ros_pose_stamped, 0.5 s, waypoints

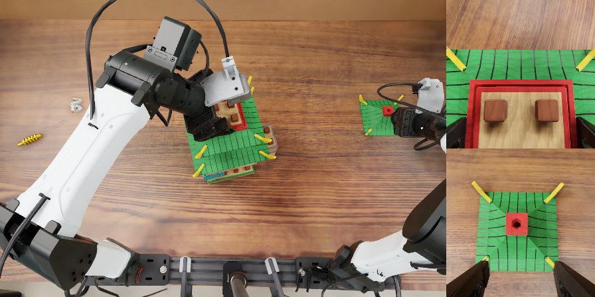R 369 -427 99, 58 0 -81, 1 -100 0, 46. L 292 22 259, 15 -58 -80, -97 -25 0, 76. Camera -7 14 837, 36 2 -93, 2 -100 -1
right_pose: {position: {x: 0.3691, y: -0.4275, z: 0.0986}, orientation: {x: 0.952, y: 0.006, z: 0.306, w: 0.000}}
right_gripper: {position: 0.0463}
left_pose: {position: {x: 0.2922, y: 0.0223, z: 0.2590}, orientation: {x: 0.749, y: -0.581, z: 0.251, w: 0.194}}
left_gripper: {position: 0.0758}

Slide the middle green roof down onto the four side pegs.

right_pose: {position: {x: 0.3691, y: -0.4270, z: 0.0990}, orientation: {x: 0.952, y: 0.007, z: 0.307, w: -0.001}}
right_gripper: {position: 0.0467}
left_pose: {position: {x: 0.2902, y: 0.0223, z: 0.2450}, orientation: {x: 0.752, y: -0.577, z: 0.248, w: 0.197}}
left_gripper: {position: 0.0350}
